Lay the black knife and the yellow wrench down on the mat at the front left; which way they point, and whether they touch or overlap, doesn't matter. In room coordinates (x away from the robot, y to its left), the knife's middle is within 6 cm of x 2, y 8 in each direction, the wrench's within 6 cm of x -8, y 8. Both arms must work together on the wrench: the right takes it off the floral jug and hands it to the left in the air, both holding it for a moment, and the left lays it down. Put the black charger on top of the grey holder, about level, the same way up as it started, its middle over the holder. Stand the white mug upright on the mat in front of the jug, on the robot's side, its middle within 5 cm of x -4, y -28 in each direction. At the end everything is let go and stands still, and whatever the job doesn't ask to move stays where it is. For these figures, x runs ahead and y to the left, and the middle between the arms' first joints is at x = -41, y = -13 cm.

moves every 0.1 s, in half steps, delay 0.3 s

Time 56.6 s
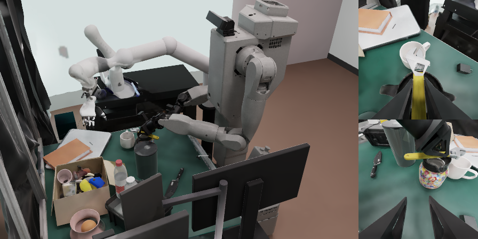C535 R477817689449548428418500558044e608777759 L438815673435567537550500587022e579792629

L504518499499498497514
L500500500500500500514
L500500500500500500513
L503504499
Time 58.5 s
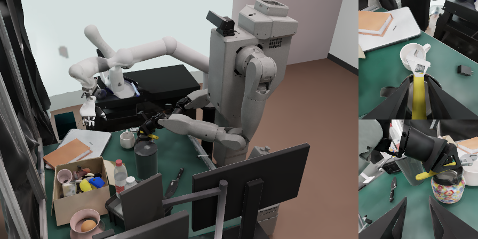C535 R477807674446518418428542556044e606779758 L438814674434566537550501587034e578792629

R482488480453516472500e489508494
R480494486455518471500e489508494
R480502491458518470500e489506494
R484508492459518468500e491506497
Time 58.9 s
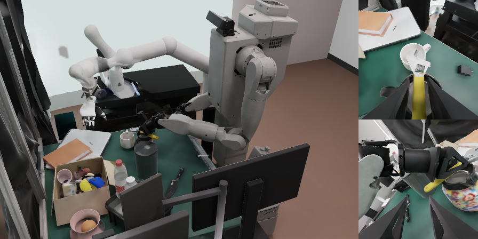C535 R474803669438501422446572543044e605780756 L438814674434566537550501587034e578792629

R483516494461518467500e491506497
R485522494465516468500e491506497
R486524497469514469500e491506497
R488526498472512471500e491504497
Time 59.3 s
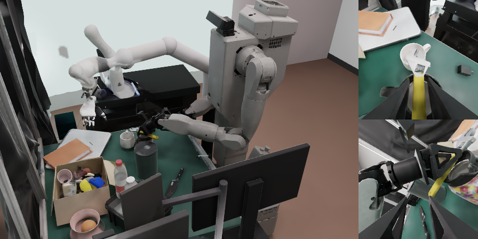C535 R471804668429494430467591526044e603781755 L438814674434566537550501587034e578792629

R491528497478510473500e492504499
R492526497481510476500e492504499
R494522498485508482500e494502500
R496518499490506488500e496502501
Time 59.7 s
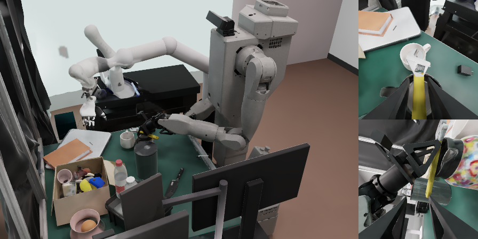C535 R469810667421497439491599506044e602782754 L438814674434566537550501587034e578792629

R497512501495502492500e496502501
R499506502e497500501
hold
hold
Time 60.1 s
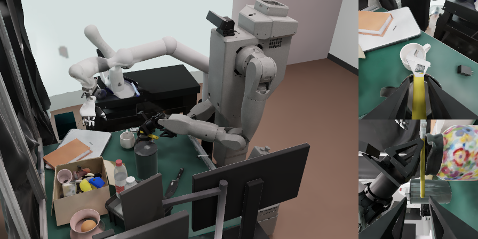C535 R469813666419499442500600500044e601782754 L438814674434566537550501587034e578792629

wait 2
L501478498501500503500
L503456497502500505500
R484506490 L517436494507500511510
R470510478 L529436489509500512510
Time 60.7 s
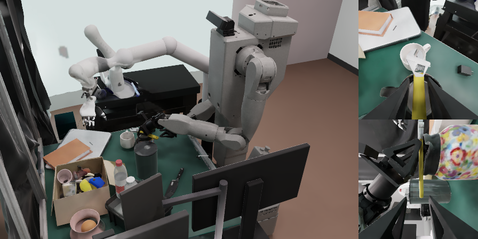C535 R469813666419500441500600500044e600783753 L438812674434565537549501587034e579792629

R468508478 L532462488506500507506
R474500478 L531474490506500507510
R482500480 L529474491506502507509
R485506484 L529472491506502507505
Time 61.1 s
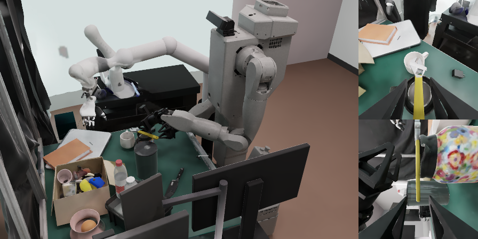C535 R464815665419500441500600501044e598784752 L441801672429559539549501587043e583793628

R486504486 L524478492504500506500
R488502487 L519484494505500504500
R490498488 L518490498
R491500488 L509496499
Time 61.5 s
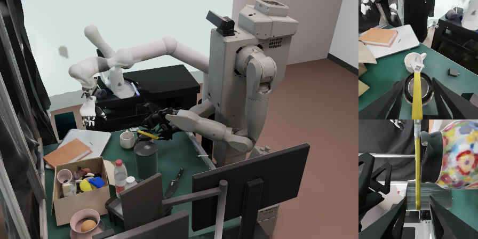C535 R461816662419500441500600500044e594786749 L445796670427555541550501587051e588793626

R490500488 L503498497
R488502487
R488498487
R487498489
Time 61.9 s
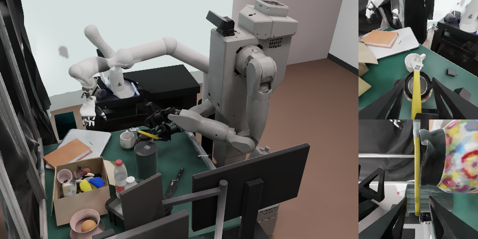C535 R459816660419500441500600500044e592787748 L447794670427553542550500587051e590793626

R495500492500500500460
R498500495500500500460
R501500496500500500470
R501500496500500500491
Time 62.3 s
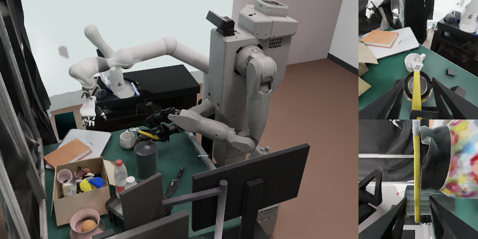C535 R457815659419500442500600500020e591788747 L447794670427553542550500587051e590793626

R501502496500500500491
R501502496500500500491
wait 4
R503494499
R503488499
R507476498
R509468499501500504491
R515462499502498511491
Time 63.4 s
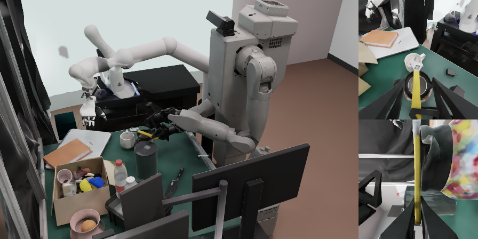C535 R457815659419501442501600501010e591787746 L447794670427553542550500587051e590793626

R515460501505500517491
R511462506505502517491
R504462506504502518491
R504466508503502516491
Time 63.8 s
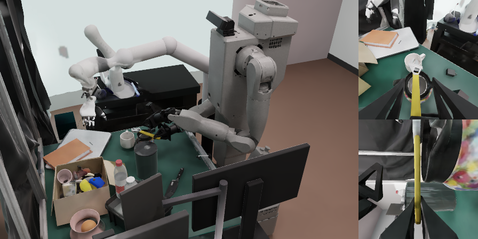C535 R461813657420501440498600504010e593787747 L447794670427553542550500587051e590793626

R502472507502500511491
R498476506499502508491
R495478507497502508491
R493478506496502505491
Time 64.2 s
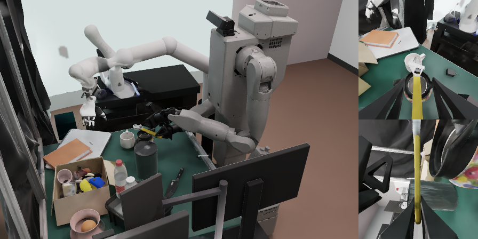C535 R463810657420498440492599508010e594786749 L447794670427553542550500587051e590793626

R493480506
R493480506
R497484503
R497490503
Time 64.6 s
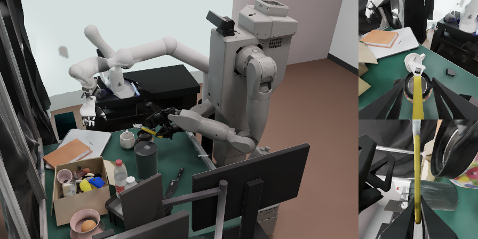C535 R463810657420497440491599508010e594786749 L447794670427553542550500587051e590793626

R497496503
hold
hold
L495518502497498497500
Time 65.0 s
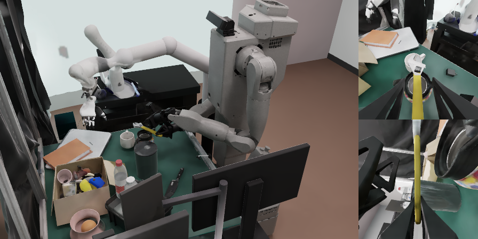C535 R463808657420495440490599506010e594786749 L447794670427553542550500587051e590793626

L491536501495498492500
L491532501495498492500
L489526502496498494495
L483514506497498497495
L482514508
L485516505496500499500
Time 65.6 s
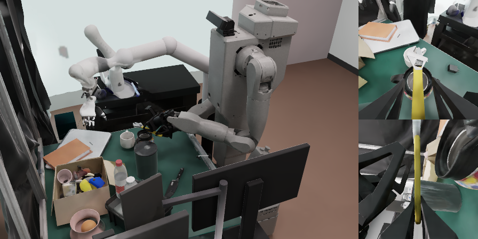C535 R463808657420495440490599506010e594786749 L447801670430558540549499587050e589793626

L490508503
L489506502
L486506503
L485508505
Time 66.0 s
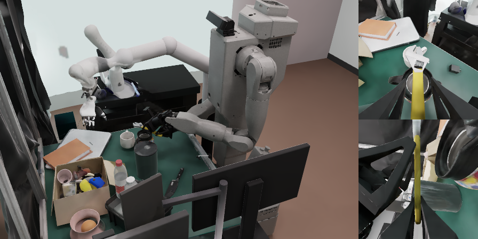C535 R463808657420495440490599506010e594786749 L446805671431560540549499587046e587793627

L486508508
L489502507498498499460
L492498504498498499460
L493494502499500502468
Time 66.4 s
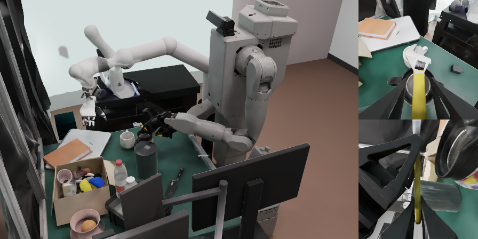C535 R463808657420495440490599506010e594786749 L444807671431560539549499587046e586793628

L496496501499500502479
L496496501499500502479
L496496501499500502479
L496496501
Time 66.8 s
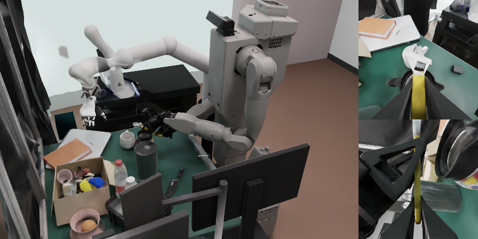C535 R462807657420495441489599506010e594786749 L443807672431561539548499588022e586793629

L496496501
L498498499
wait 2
R503502499502500501515
R503502499502500501515
R500502500500500500513
R499506502 L501498503
R502508501 L501496503
R502506501 L501496503
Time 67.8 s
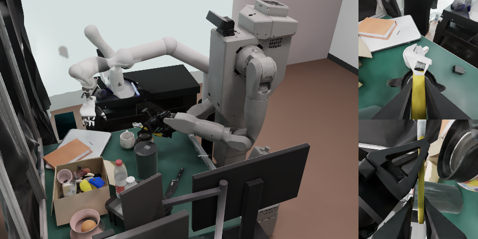C535 R462806657420494441488599506023e594786749 L443807671430561538548500588022e586793629

R500504500
R507506505500500500505 L499492502
R513510511500500500505 L500488500
R531512526500500500506 L500490500
R548514539 L498494499
R552520549506502500500 L508492496
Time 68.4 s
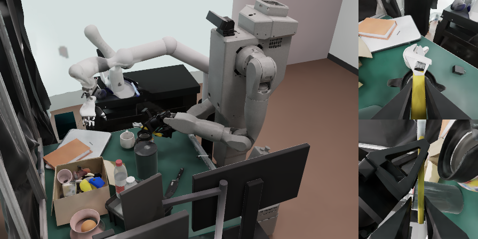C535 R463806657420493440487599506026e595785751 L443807671430561538548500588022e586793629

R544522554509504503500 L518484492501498503490
R526514550520510509507 L536474483502494505490
R516506544529514515507 L551472476504492506490
R508496537532514516509 L562484470503490503490
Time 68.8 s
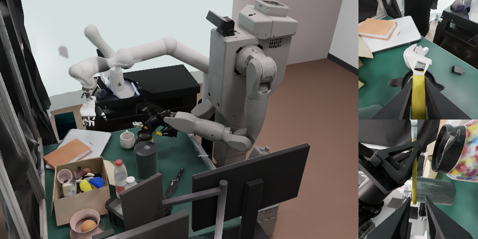C535 R472810666419495442486598511030e602781756 L444802671429559538547501588022e589793629

R502494535532514516506 L566492465503490503490
R500494534534514517508 L564500460502488501490
R500494534534514517506 L565506458502486501490
R503498520520508509508e510492508 L542510477501492498490e551496502
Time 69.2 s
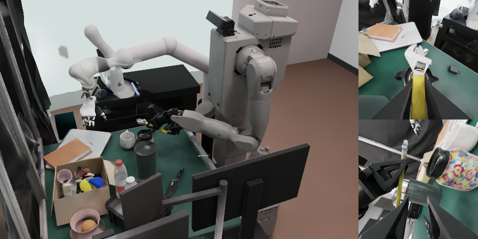C535 R473810673414497449477591534040e606778760 L455797665424556534541501591022e600793629

R503498522521508508506 L542516477501492498490
R500496528528512510500 L546516468501488498490
R499492521520508509506e508494507 L534506476502490501490e544494497
R502498507506502502506e503496503 L522514493e520498480
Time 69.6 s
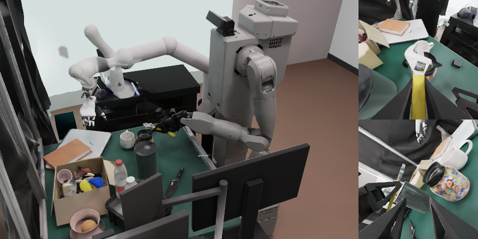C535 R473810677411499454474583549048e607777761 L462799659423556529535501594022e610793629

R501498515515506506500 L528516489501496498490
R501498515515506506500e505496504 L518504481e521496482
R501496522521508508500 L533508469498490499490
R502500513514506503505e504496506 L529514485e529494485
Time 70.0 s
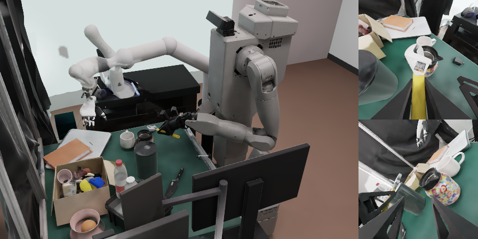C535 R473809680409500459473575560054e609776762 L468801656421556525530499595022e617792629

R501496522521508508505 L540514478501492498490
R501496515515506506500e505496504 L528514482e531492486
R503496520521508506500 L536510473500492500490
R501496526530510507506 L547518464501488498490
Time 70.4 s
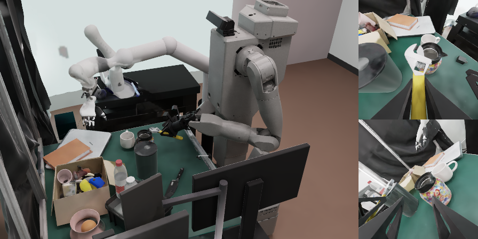C535 R473808684407501464473564572058e610775763 L473802650420556519523500597022e624790627

R501492532535512509506 L555518454501484498490
R503494533536512507509 L560532454500482494490
R503496533536512507506 L556534459500484494490
R502498518520508503500 L551532455501482496490
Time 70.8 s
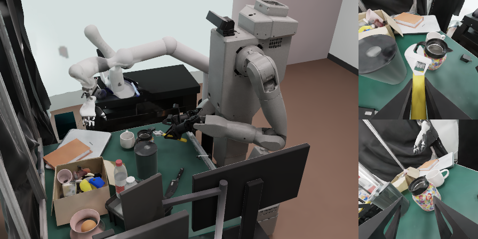C535 R473807689405502470475549584063e611774763 L480803643418556512515501599022e631788627

R502500505506502500500 L548530451501480496490
Re494500511 L546532451502480494490
Re491500512 L544534456502480494490
L538536454502480494490
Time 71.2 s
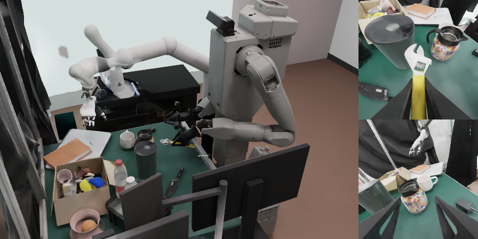C535 R473807693403503476479534592068e613773763 L489810632419559502503501600022e641784631

L537540452502478494490
L534544453503478492490
L532546452503478492490
L531544452503478492490
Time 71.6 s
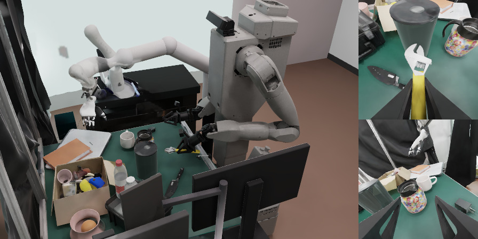C535 R473807694403504476479533592068e613773764 L496816622422561491489501599022e647781637

L529544449502478494490
Re491500514 L531544450502478494490
Re488500515 L531544452505478493490
L532546452505478493490
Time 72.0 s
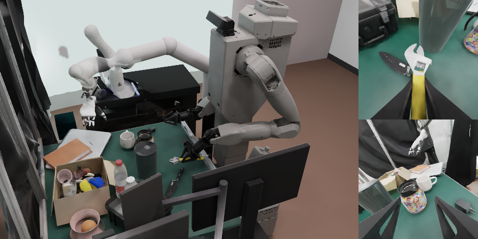C535 R473807694403504476479533592068e612773765 L502823611427565479473501596022e648780643

L531546452505478493490e496500511
L531544452503478492490e495502502
L529544451502480494490
L526546452501482496490
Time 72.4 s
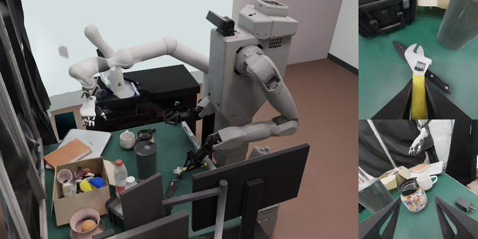C535 R473807693403504476478533592068e612772766 L507831601433568469458500591022e647779648

L521548459503482497490
Re490500511 L509542480503490497490e493506485
Re489500513 L499534496e500506472
L496526501
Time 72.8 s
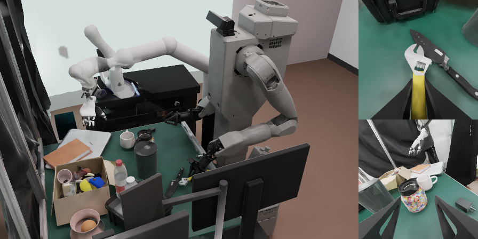C535 R473807694403504476479534592068e611773766 L513840590441571462446501584022e645780649

L500524494
L502516494498500499520
L501506498498500499520
L499500497500500500519
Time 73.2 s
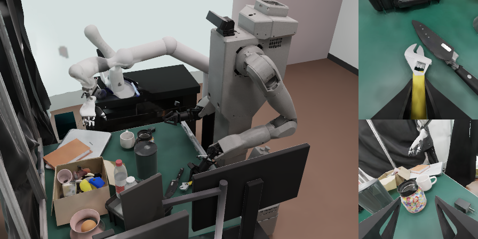C535 R473807694403504476479533592068e610772768 L513846591441571462445499584022e645781647

L501504498e502502490
L504508499
L504508499
L504506499
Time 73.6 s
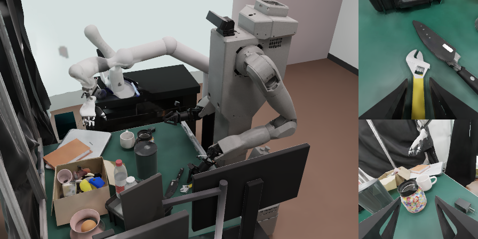C535 R473807694403504476479533592068e610772768 L512846590441570461445499583041e644781646

L507484505
L509460505
L512434509
L517428513499500504500
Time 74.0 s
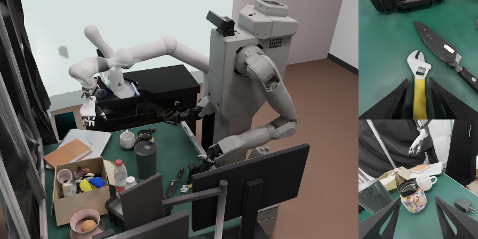C535 R473807694403504476479533592068e610772768 L513845590441571461445500583041e645780646

Re490500511 L520442514e536482494
Re489500513 L522452515497500503500e540480489
L520458514496502505500
L523464508493500506500
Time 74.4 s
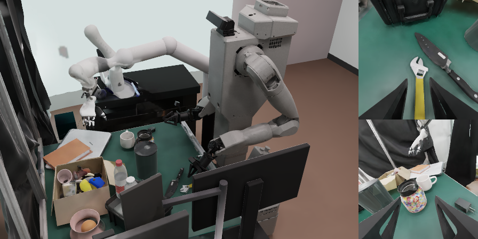C535 R473807694403504477480534592068e610772768 L514831591440569460444500583041e649778647

L518470509496500505500
L514478509497500503500
L508486507
L509488505497502501500e517492489
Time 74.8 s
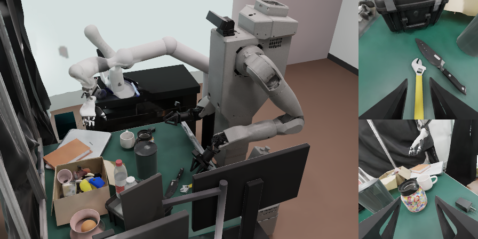C535 R473807693403504476479534592068e609772769 L517824593437566458445500583041e654775646

Re489500513 L509490505499502504500e518490485
Re489500513 L511488504
L511490504499500502500
L510488508
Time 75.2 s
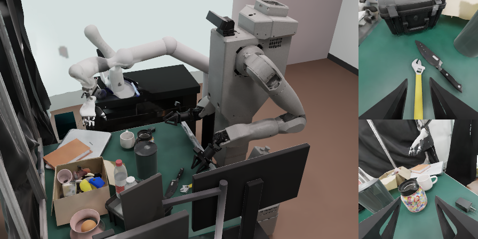C535 R473807694403504477479534592068e609772770 L518821594435563458445500584041e657773646

L508490507499500502500
L505494504
L506500502
L504502501
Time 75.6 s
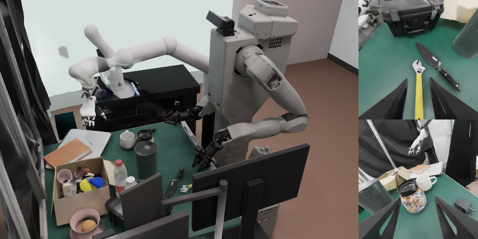C535 R473807694403504476479533592068e608772771 L519818594434562457445500584041e659772646

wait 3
R496500501502498501500e499502497
R484502498508492503500e496506494
R469504497517484506500e488510491
R452510502527478508500e481516489
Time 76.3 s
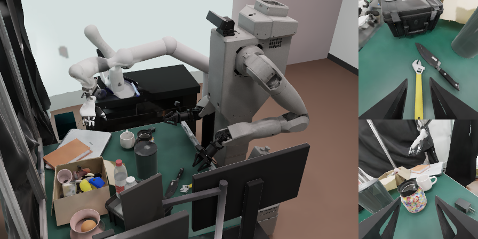C535 R473807694403504476478533592068e607773771 L520818594434562457445500584041e660772646

R444522507535472504500e475520487
R441534515538468501500e472522483
R443546528538468495500e471522481
R446560544538470488500e467524479
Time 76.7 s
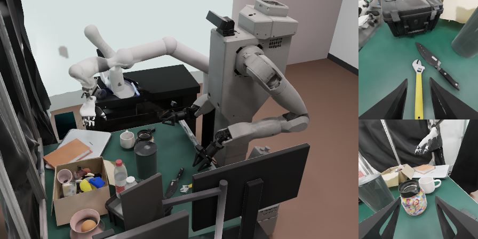C535 R466808693408505460461517591068e604775769 L520819595434562457445500584041e660771646

R453566557538472482500e467522479
R461568571534476476500e467522479
R472566581530480471500e468520482
R482560585524486468500e470518483
